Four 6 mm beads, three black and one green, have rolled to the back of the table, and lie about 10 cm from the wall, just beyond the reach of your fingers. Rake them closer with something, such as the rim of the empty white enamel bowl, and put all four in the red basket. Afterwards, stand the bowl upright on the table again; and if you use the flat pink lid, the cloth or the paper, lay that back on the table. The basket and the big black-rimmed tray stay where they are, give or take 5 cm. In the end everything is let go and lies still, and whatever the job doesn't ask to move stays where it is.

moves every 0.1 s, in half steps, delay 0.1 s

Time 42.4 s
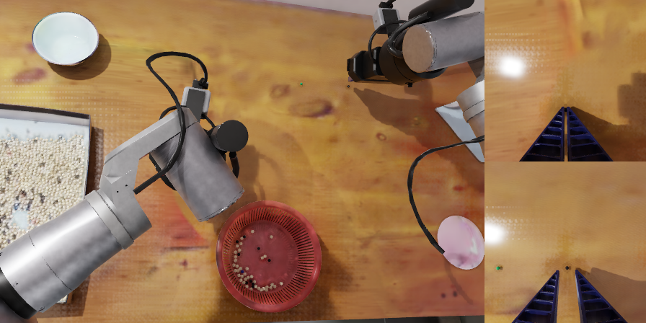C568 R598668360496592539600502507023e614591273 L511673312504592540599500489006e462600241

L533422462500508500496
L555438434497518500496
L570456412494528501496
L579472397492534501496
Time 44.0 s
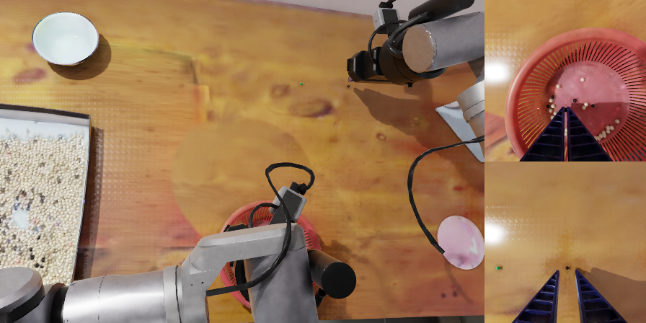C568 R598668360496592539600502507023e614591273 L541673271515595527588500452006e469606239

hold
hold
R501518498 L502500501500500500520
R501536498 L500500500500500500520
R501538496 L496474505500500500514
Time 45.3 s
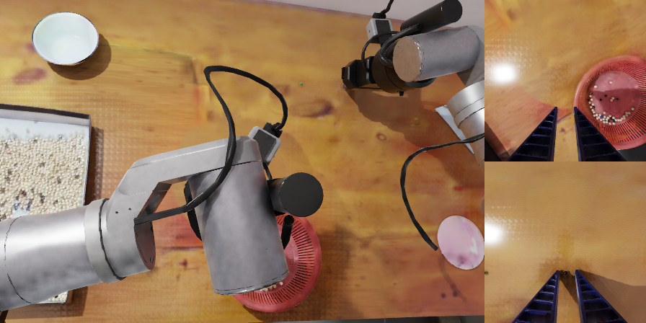C568 R598675360496592540600502507023e612591274 L520651288515595526587499451024e454589246

L425476566
L448484546
Re510496503 L463488534
Re510496503 L483494515
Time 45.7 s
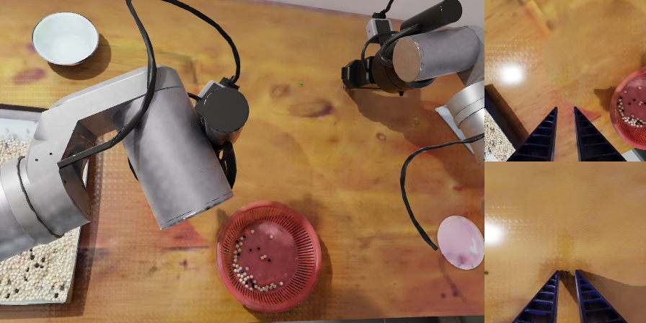C568 R597675360495592540600503507023e612591274 L509648298515595526588500452024e447582245

R507500498 L492496507
hold
hold
hold
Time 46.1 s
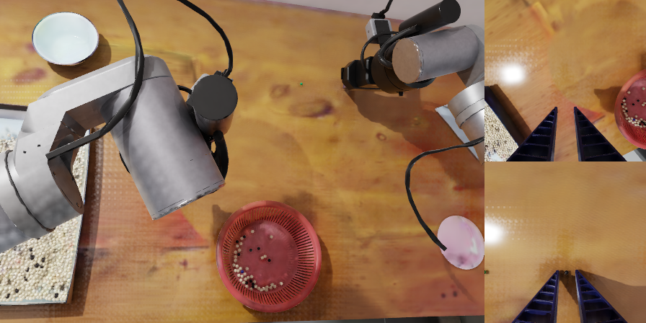C568 R598675360496592539600502508023e613590274 L508647299515595527588500452024e446581245

hold
hold
hold
R500500500500500500476
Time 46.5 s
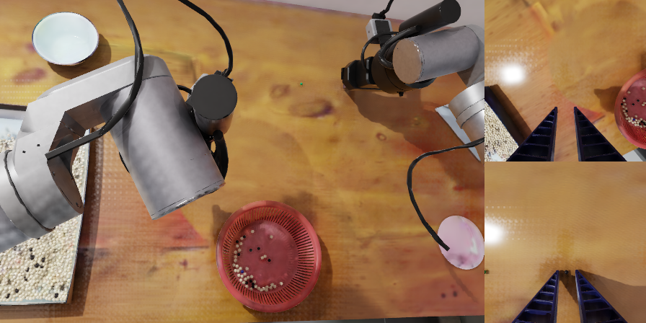C568 R598675360496592539600502507023e613590274 L508647299515595527588500452024e446581245

R500500500500500500476
R500500500500500500489
hold
hold
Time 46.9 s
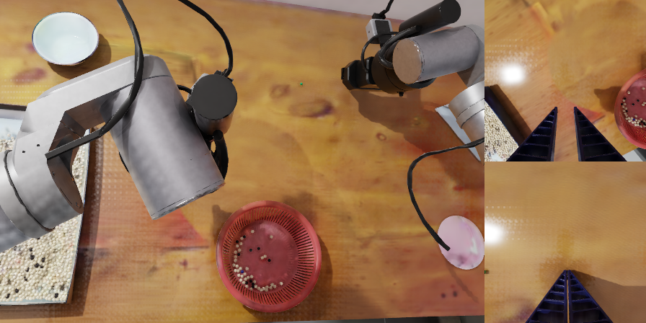C568 R598675360496592539600502508004e614591273 L508647299515595527588500452024e446581245

hold
R495474493
R491448485
R479432465501494498497
R467428445501490498497
R449450416500482500497
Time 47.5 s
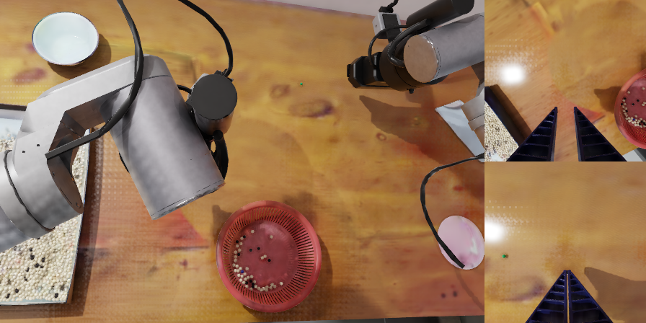C568 R594663353495592538600501510004e620595268 L508647299515595527588500452024e446581245

R438472395498476499497
R432488380496474499497
R431488381496474499497
R435490379496474499497
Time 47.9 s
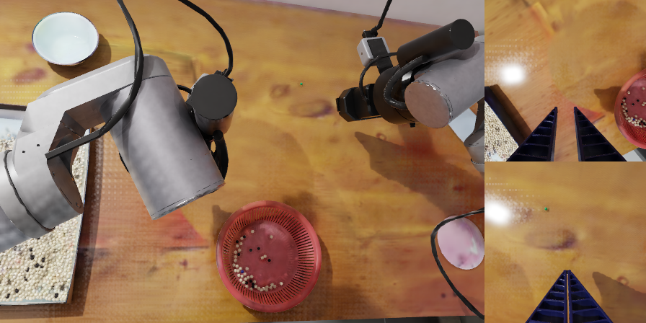C568 R582659329490593535596500527004e625603258 L508647299515595527588500452024e446581245

R431490378497474500497
R429490377497474500497
R430490376496472499497
R432490377496472499497e497508485
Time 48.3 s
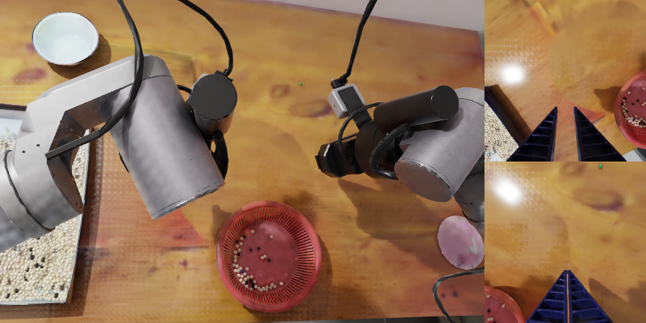C568 R570657307486594530591500542004e625607250 L508647299515595527588500452024e446581245

R429490377496474499497e493504492
R440496389497474498497
R442500400497478500497
R457522422497486500497
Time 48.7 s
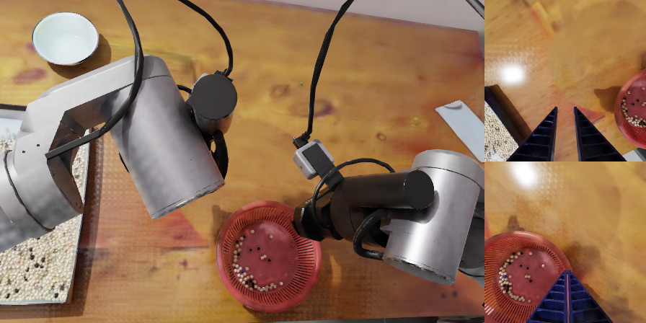C568 R557656284482595525582501557004e623609247 L508647299515595527588500452024e446581245

R468538444498490499497e503498502
R483552464e512494507
R491560480
R494556485
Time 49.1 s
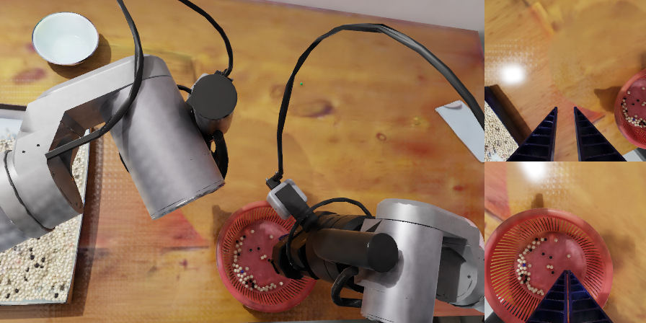C568 R550666273480595523578501562004e622610246 L508647299515595527588500452024e446581245

R497548485
R498526493
R500510497e505498504
Re505496507
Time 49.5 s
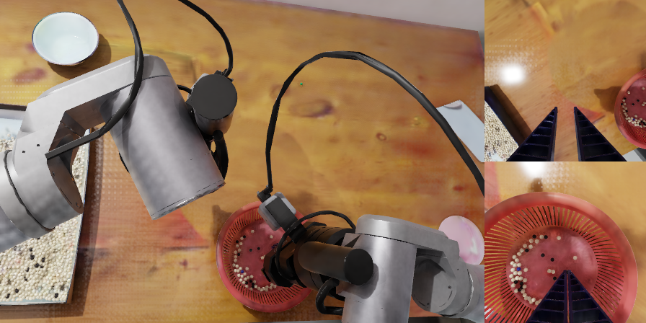C568 R550672271481596522579501562004e622611244 L508647299515595527588500452024e446581245

hold
hold
hold
R500500500502500501521
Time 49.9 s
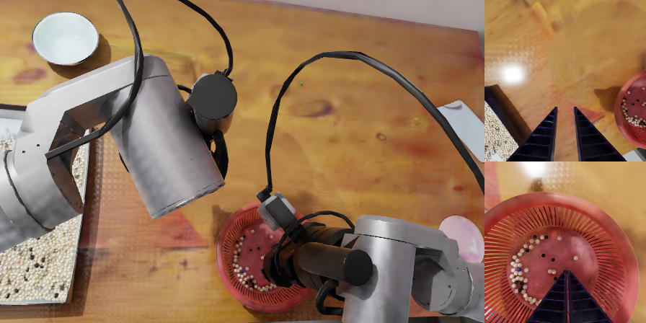C568 R550672271481596523578501562004e623611244 L508647299515595527588500452024e446581245

R500498500502500501521
R503472502499500502514
R505446509
R507426536e501478547
